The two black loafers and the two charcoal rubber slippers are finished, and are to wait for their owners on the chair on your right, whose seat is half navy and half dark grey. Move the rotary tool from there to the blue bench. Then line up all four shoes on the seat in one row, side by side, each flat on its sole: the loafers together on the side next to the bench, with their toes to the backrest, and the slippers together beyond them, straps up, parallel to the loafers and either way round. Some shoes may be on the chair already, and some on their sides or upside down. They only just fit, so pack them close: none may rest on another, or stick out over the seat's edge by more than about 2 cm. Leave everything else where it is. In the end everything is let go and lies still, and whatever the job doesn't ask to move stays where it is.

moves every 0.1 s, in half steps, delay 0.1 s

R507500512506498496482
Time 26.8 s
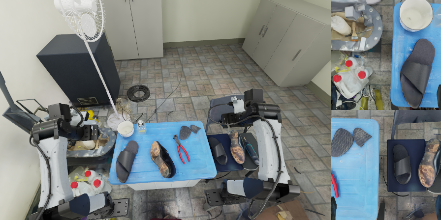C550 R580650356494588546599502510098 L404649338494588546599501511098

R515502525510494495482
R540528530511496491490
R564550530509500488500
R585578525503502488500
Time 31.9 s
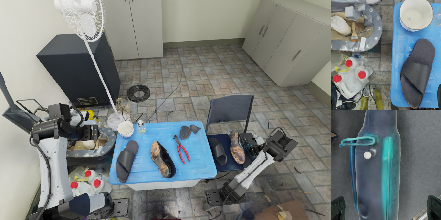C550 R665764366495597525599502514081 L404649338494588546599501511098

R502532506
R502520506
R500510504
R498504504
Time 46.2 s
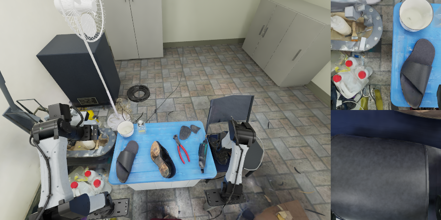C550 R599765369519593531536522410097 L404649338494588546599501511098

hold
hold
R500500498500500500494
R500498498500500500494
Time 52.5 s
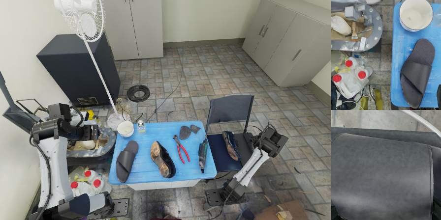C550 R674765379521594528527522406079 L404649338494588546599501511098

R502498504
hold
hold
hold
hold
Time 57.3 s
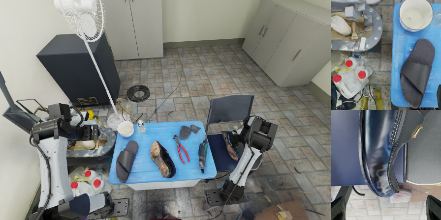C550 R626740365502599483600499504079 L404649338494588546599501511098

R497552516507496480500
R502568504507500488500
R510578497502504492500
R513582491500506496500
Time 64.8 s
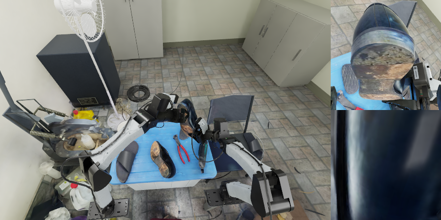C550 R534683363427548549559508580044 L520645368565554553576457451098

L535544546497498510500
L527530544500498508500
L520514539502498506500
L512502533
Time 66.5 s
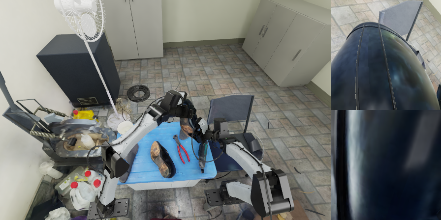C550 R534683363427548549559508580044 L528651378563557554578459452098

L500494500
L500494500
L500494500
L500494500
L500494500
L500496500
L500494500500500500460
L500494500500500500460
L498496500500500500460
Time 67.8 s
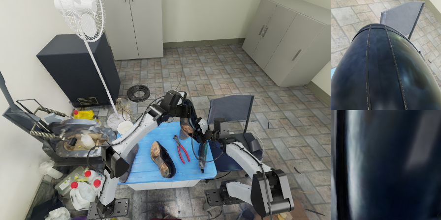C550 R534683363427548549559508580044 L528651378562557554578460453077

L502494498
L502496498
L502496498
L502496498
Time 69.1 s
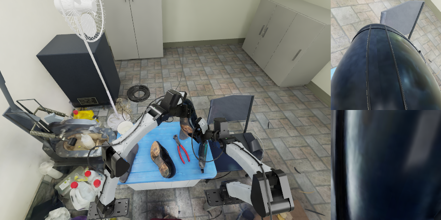C550 R534683363427547549559508580064 L528651378562558553578461452077

R502508494496500498519 L502492504
R505516478490494497513 L504488508504496494490
R508520462486490497506 L504488508504496494490
R519512445484486497500 L502488508504496494490
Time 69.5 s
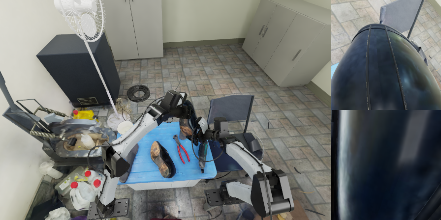C550 R534682362426547548558508581097 L528652377562559552578461451077

R532502436484486497500 L502488508504496494490
R547488419465498508500 L500492506
R554480405445508519500 L498498504
R561444411424526536500 L496502502
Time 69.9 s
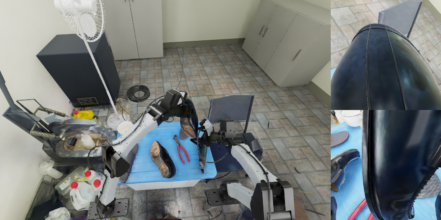C550 R542678354426550545559516579097 L529651378563556554577460451077

R565414422411542549500 L496500498
R564390436404554562500 L514456505523508489490
R558384437402560570500 L529414512545520479490
R551396445399564580500 L526408494568532476490
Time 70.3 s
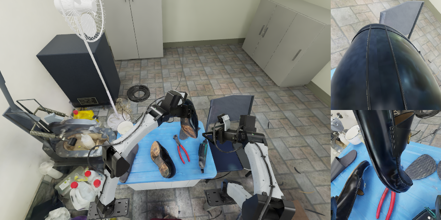C550 R557657350428547552570550551097 L530653380564554555577461449077

R549406457399566586500 L518400467582542475490
R542430472395566588500 L502406440595546478490
R533446484395564588500 L496402430608548476490
R512480503393556580500 L492410425618546477490
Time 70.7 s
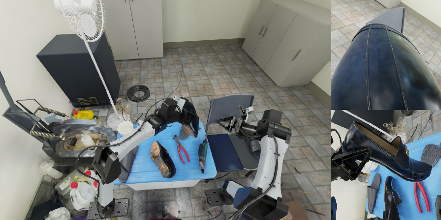C550 R568641348433544560555584501097 L530656373577535554563476426077

R497508518391550574500 L491420421621544479490
R464550534388540560500 L488438425617538481490
R437582544385530547500 L486452427613534483490
R417600543392522532500 L486460435601526484490
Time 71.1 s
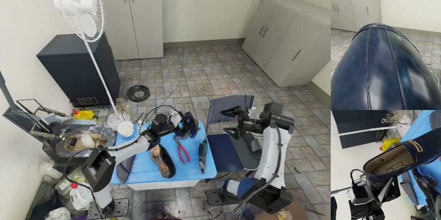C550 R562642352427549548525585453097 L529662362588511546545509411077

R417612541399520520500 L487466445591522485490
R430604528417514509500 L490480461569516490490
R441592515436508502500 L495506476548512495490
R470566506456508497500 L499514490530506498490
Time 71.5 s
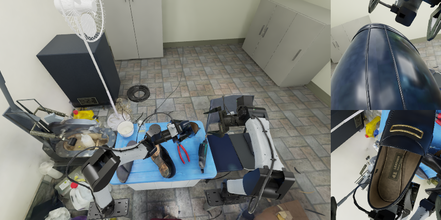C550 R549653357423557529519564426097 L527662356592497538537531413077

R490548499470508496500 L500514498520502501490
R504536498480508495500 L500502502516502501490
R504532496482504495500 L498490502516500499490
R504532494484504497500 L498490502514500499490
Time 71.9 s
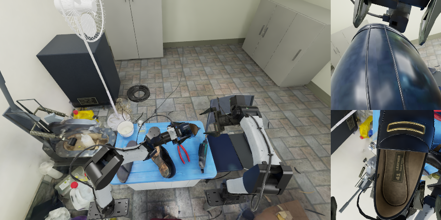C550 R546656358423559526517557420097 L527665354593495536535536414077

R504532494484502497500 L498492502512500499490
R502530492486502497500 L500496502510500499490
R502522494490500497500 L500500502506500500490
R500512494492500498500 L500504502
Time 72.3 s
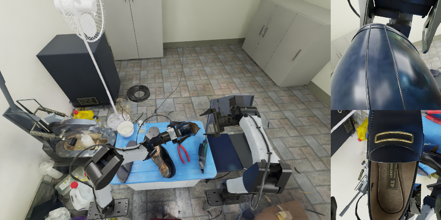C550 R546659358424561524517554417097 L527663355593492536536540415077

R498504496
hold
hold
R500496500
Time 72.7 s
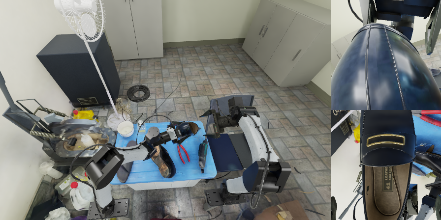C550 R547660357425562522517551416097 L527664355593492536536541416077

R500496500
R500496502
R500494502
R500496502
R500494502
R500496502
R495494518508504502500
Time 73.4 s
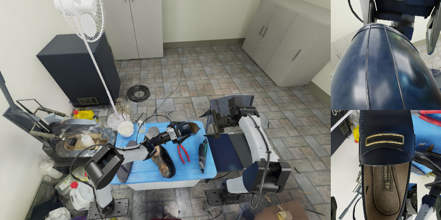C550 R547660357425562522517551415097 L527664355593492536536541416077

R490496533512508505500
R475504543516510509500
R463518544513510511500
R448536527507508510500
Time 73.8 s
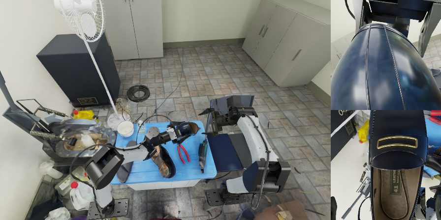C550 R544661361424560526514553417097 L527664355593492536536541416077

R441542515504506508500
R442534505504504504500
R448524503506502502500
R462512504506502502500
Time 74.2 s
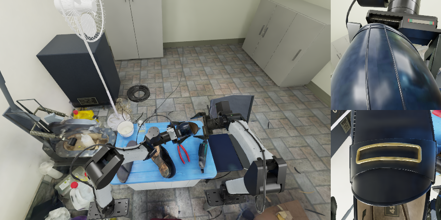C550 R533670361422559522514551415097 L527664355593492536536541416077

R472510500506502502500
R486504501506502502500
R494502502506502500500
R500496502506502500500
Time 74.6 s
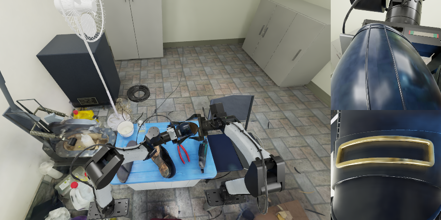C550 R529672360422558522514551415097 L527664355593493536535541416077

R502496502506502500500
R502498500506502500500
R502496500506502500500
hold
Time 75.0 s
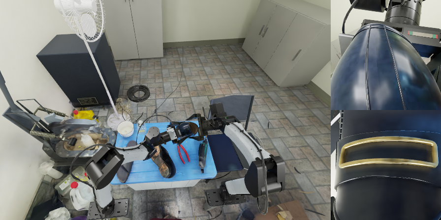C550 R529672361422558522514551415097 L527664355593493536535541416077

R500496500504502500460
R500500500502502500460
R500500502502500500460
R500500502502500500460
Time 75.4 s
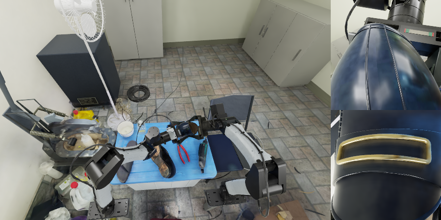C550 R529672360422558524513552416081 L527664355593492536536541416077

R500500502502500500460
hold
L502500500500500500522
L502500500500500500522
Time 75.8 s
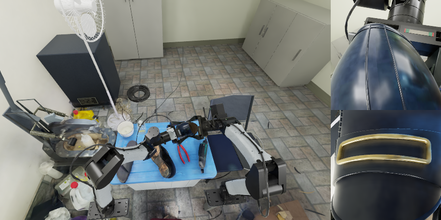C550 R529672360422558524513552416081 L527664355593492536536541416078

L500500500500500500520
R496488502 L500512500
R494482502504496504490 L496518496496502504500
R494482502504496504490 L490514491498504502500
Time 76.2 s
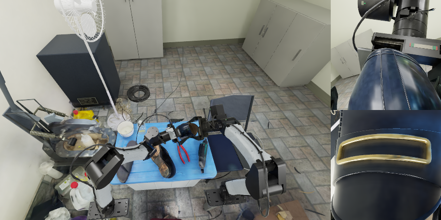C550 R530674360424560524513551415081 L526661355593488535537542417097

R494482502504496504490 L473520486500506500500
R494484502504496504490 L457530483502508500500
R494484502504496504490 L422624501480490531500
R496486502504496504490 L399702518460472560500
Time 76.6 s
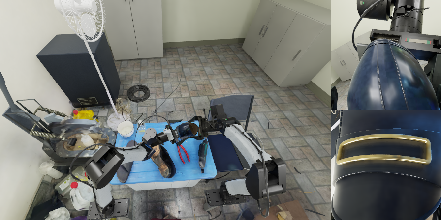C550 R530673360423559524513552415081 L521666354593489535536543417097

R510502501516488493490 L385674473463464586500
R526518500529482480490 L382616423474466603500
R562542502544478463490 L390534389496478606500
R596560504553476449490 L403500378510492609500
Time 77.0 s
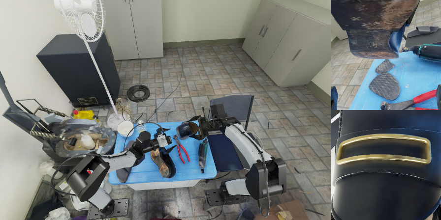C550 R530672360423559524520558421081 L506679350584523549535545418097

R632580504556476437490 L412532393509500617500
R650592499554474429490 L413556407509502625500
R657596493549468423490 L417568419515510623500
R657596491545462420490 L420564423521516619500
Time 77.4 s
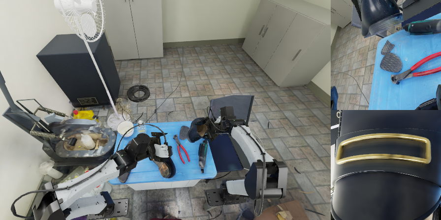C550 R548681363436568534543569442081 L500668334570548553510567427097

R655596489537454420490 L436574432526524608500
R653600489529450420490 L451580439530528598500
R653606487517442421490 L455614443527530590500
R653612483506438424490 L455638447521530583500
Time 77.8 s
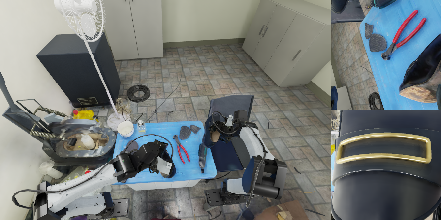C550 R572691364455579541573559466081 L496673323552567554468573440097

R655610491502436428490 L451650451512526575500
R656602503502436430490 L449646453504522566500
R641604528506448440490 L458596469501512546500
R625612547507460448490 L467558482500506530500
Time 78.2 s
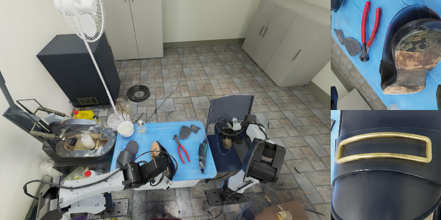C550 R594707365471590533593534490081 L493691315538577552439563452097

R567632546504476464490 L472532492501502520500
R518642539501490476490 L472530492499500518500
R473646518497496488490 L472530492497500516500
R438650500492496496490 L475530490497500516500
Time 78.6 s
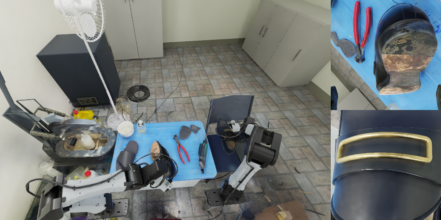C550 R603729374480592533598519506081 L492693315535577553436561453097

R439640482488498499490 L475530490497502516500
R451626473486500499490 L480524493497502512500
R478600465484506499490 L488514495498500508500
R492582461482508497490 L494506498
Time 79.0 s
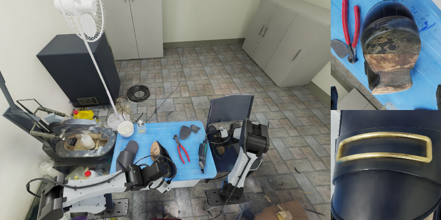C550 R592748373476593527597522511081 L489696313530580552432556453097

R502556462484508497490
R502538462486508497490
R500526462486508497490 L502498500
R500522462486508497490 L504496500
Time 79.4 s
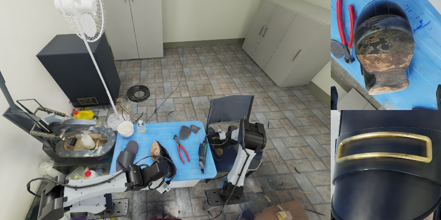C550 R592752373476593527597522511081 L488697313529581552431555453097

R500524460484508497490 L502496500
R498524458484508497490 L502498500
R498522460486506499490
R498518470488504499490 L502498502
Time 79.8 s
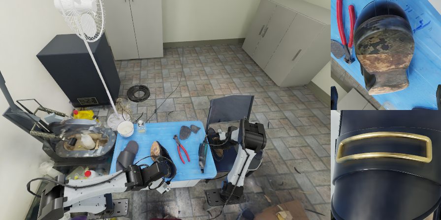C550 R592754370478594525597521508081 L488697313529581551431555453097

R499510484492502500490 L502498502
R500504492
hold
hold
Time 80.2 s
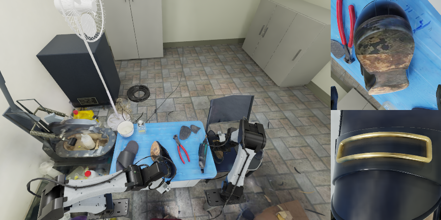C550 R592755368478595522598521506081 L488697313529581551431555453097

hold
hold
hold
hold
